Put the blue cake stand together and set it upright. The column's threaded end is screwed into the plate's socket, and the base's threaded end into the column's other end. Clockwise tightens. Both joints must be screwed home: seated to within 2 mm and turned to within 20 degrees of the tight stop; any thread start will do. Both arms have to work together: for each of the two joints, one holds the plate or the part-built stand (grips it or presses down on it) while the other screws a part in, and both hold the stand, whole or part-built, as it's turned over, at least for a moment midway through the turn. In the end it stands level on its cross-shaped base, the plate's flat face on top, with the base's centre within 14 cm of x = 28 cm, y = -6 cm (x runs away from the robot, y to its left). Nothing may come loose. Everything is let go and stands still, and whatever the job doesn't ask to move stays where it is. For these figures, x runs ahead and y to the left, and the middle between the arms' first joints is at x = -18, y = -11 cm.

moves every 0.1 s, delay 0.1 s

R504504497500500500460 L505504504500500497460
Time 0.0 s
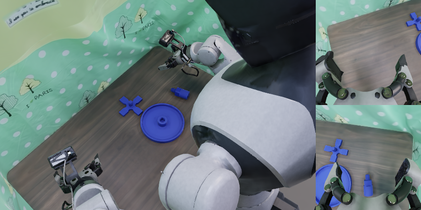C556 R504704451431560540549498587121e608696383 L434696324455558568583501555121e531684251

R509508495499499499460 L510507508500500494460
R519518489499499498460 L520514519501501489460
R525525485499499497479 L527519526502502484460
R534535479497498495491 L536525534503502479460
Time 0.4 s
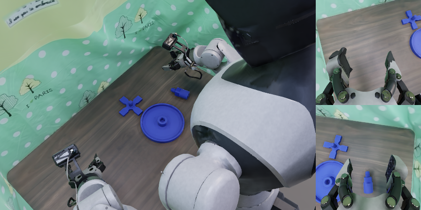C556 R509709448431561539548498588074e613695379 L439701329462563568583490555071e530684253

R539538477497498495500 L540529537502502477460
R542540475497498495500 L543530540502503476469e492505507
R542541474497497495500 L542530540503502475482e488504505
R537536478497498496500 L543532538502503475494
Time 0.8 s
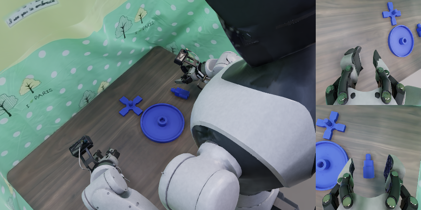C556 R523723439433566535545498589069e627689369 L455712344486570571575461553020e529687257

R533533480497499496500 L543532538501503476500
R524524485498499497500 L543530540502502476500e490506514
R517517490498499497500 L543529540502502475500e487505512
R508507496 L543532537501503475500
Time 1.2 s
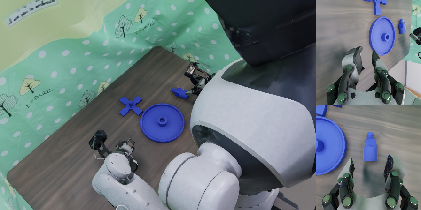C556 R533733433435569532543499590069e636682363 L471723357509568572561438550017e526689262

R503502499 L542531538502502475500
L538527535502502478500
L533523531501502481500e489504517
L523516522501501486500e486502507
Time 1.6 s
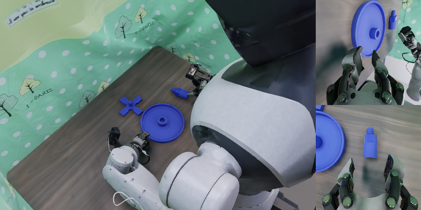C556 R536735432436571531543499590069e637681362 L489736373536558573535419547017e524692272

L515512513500501492500
L506506505500500496500
L502501503
hold
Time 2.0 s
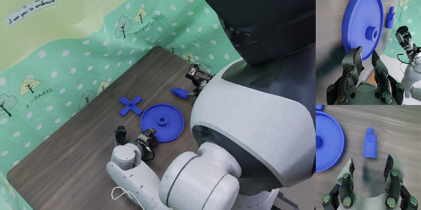C556 R536735432436571531543499590069e637681363 L495740378542553573527415546017e521692274

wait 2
R499502501
R498505501
R495511502
R492515503
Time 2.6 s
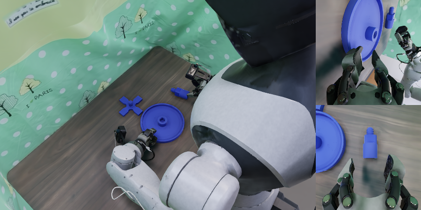C556 R535737432436570531543500590069e636682363 L495740378542553573526415546017e521692274

R490519505
R489521506
R489520506
R490517505
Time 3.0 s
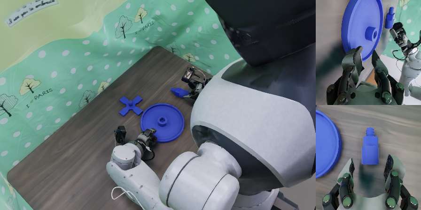C556 R532743433436571530542499591069e633684365 L494740378542553573526415546017e521692274

R493512503
R495509502
R497504501
hold
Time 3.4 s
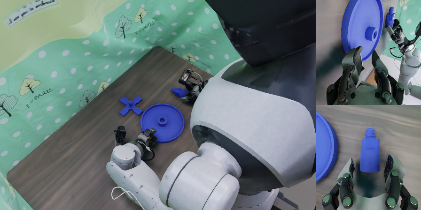C556 R529748435436571530542500591069e630687367 L494740378542553573526415546017e521692274

hold
hold
R500501500501501500460
R500501500501501500460
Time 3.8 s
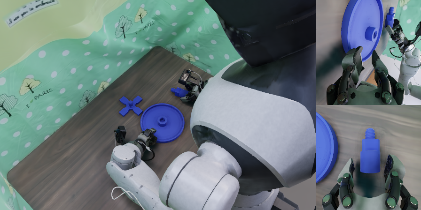C556 R529748435436570531543499590062e630687367 L494740378542553573526415546017e521692274

R500501499500500500460
R501501500500500500460
R501501500500500500460
R501501500500500500460
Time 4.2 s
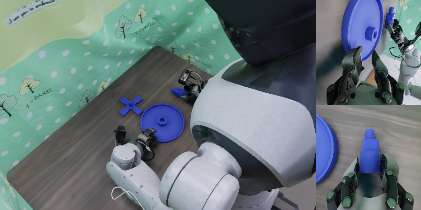C556 R529748435436570532543499590046e630687367 L494740378542553573526415546017e521692274

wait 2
R500494500
R500487499
R498477498500494497490
R496471497501490495490
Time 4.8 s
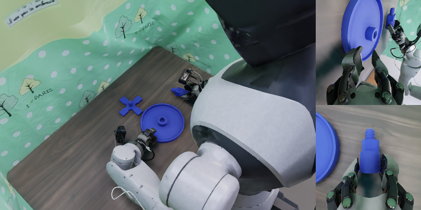C556 R529747434437571531543499590046e630687366 L494740378542553573526415546017e521692274

R492470497503482493490
R490475492502475490490
R489481492503469487490
R487485491504466486490
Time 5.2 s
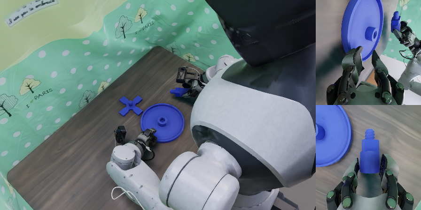C556 R527738429442581511513496599046e630687380 L494740378542553573526415546017e521692274

R487488492506465485490
R486489491506464485490
R486489491509463486490e471486568
R486489492512463487490e469481564
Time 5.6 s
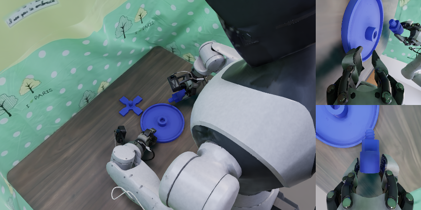C556 R523735423461592490461494592046e621686403 L494740378542553573526415546017e521692274

R489490491515462487490
R486489490515461489490
R487489490517461490490e456453562
R488489494519461491490e452450552
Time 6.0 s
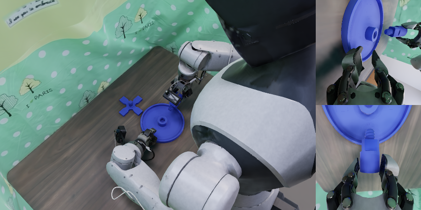C556 R520733416482598490422492562046e610678425 L494740378542553573526415546017e521692274

R487489492519461495490
R485488491519461498490
R485489485519461500490e459466518
R485489484520460502490e453449520
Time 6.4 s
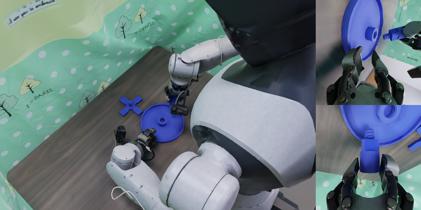C556 R516730412492599509401491509046e593663439 L494740378542553573526415546017e521692274

R486489485520460504490
R486488488519461505490
R487489486517462507490e464451503
R488489485516462509490e472458499
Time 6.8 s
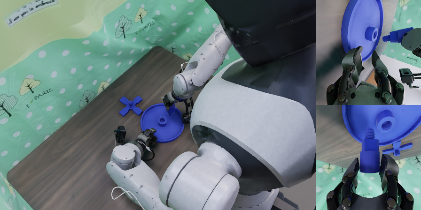C556 R511727406477593527412491454046e576645445 L494740378542553573526415546017e521692274

R490491484514464511490
R491492484512465512490
R494496485510467510490e481465495
R495498487510469510490e472460489
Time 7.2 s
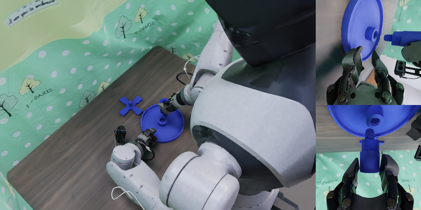C556 R505723399444580523454493412046e567631445 L494740378542553573526415546017e521692274

R495501491509476508490
R498506493506483505490
R498507496503490502490
R500508499502496500490e483494490
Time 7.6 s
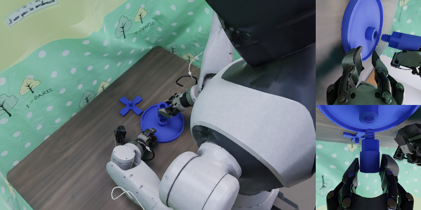C556 R503724395431571512481499402046e560622441 L494740378542553573526415546017e521692274

R500504498e487495492
R500501497
hold
hold
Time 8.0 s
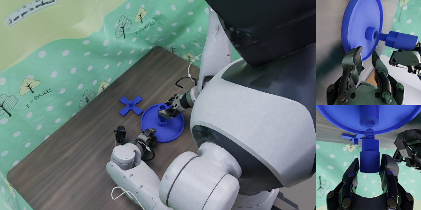C556 R503726395430571511485501401046e556621439 L494740378542553573526415546017e521692274

hold
R501503500 L501504501
R501507500 L502508503
R501511500 L504513505
R501513499e488505492 L505516506e493500502
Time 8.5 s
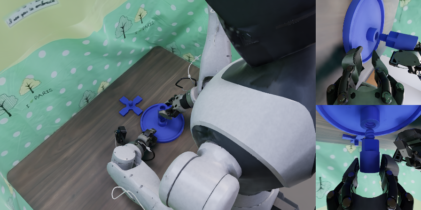C556 R503728395430571511484501401046e555622438 L495742379542553574526415546017e520692275

R501514499e487504491 L503514503e492500499
R500513499 L501511499
R501510499 L500508499
R501507499 L501506500
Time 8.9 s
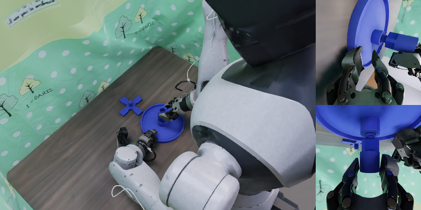C556 R503733395430571511485501401046e552625436 L496747380542553574526415546017e519692275

R501504499 L501505499
Re496498497 L501505498
Re496497497 L501505497
L501505497
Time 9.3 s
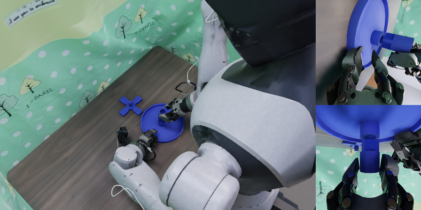C556 R503734395430571511485500401046e551626436 L495747381542552574526415545016e518692276

L501505497
L501505497
L501505497
L501505497
L501505497
L501505497
L501505497
L501505497
L501505497
R500500500500500499525 L501505497
R500500500500500499525 L501505497
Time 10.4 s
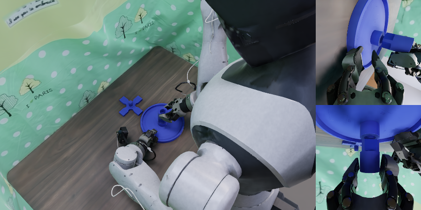C556 R503734395431571511485501401047e550625435 L495747381542552574526415545016e518692276

R499499500500499499521 L501505497
R499499500500498499505 L501505497
R499499500500494495500 L501505497
R500500500499490490500 L501505497
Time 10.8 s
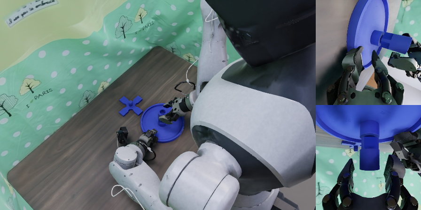C556 R503734395432573509487500401069e549622434 L495747381542552574526415545016e518692276

R496497501500484485500e485451478 L501505497
R495496503502480481500 L501505497
R493494506505477480500 L501505497
R494494507506476479500 L501505497
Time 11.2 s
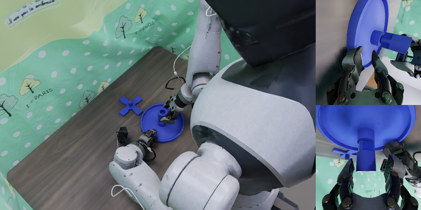C556 R505735393452588494510498401069e544607426 L495747381542552574526415545016e518692276

R495495506508476479500 L501505497
R494496506510476479500 L501505497
R495497504510478482500 L501505497
R494497504510480485500 L501505497
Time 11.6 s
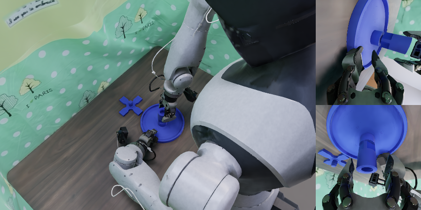C556 R506734394482598491538498408069e538597413 L495747381542552574526415545016e518692276

R497499503508486489500e493505492 L501505497
R496499502505490493500e498507503 L501505497
R499499500501496496500 L501505497
L501505497
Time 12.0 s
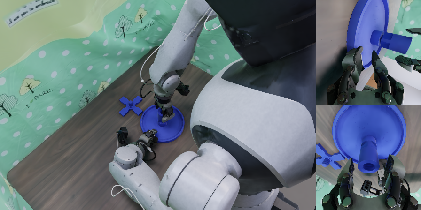C556 R505734395500600499557499418069e535598408 L495747381542552574526415545016e518692276

L501505497
L501505497
R500499502 L501505497
L501505497
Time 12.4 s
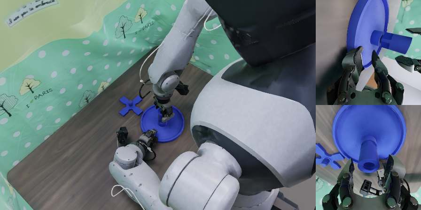C556 R504734395501600499558499418069e535598408 L495747381542552574526415545016e518692276

L501505497
L501505497
L501505497
L501505497
L501505497
L501505497
L501505497
R500500500500500500460 L501505497
R500500500500500500460 L501505497
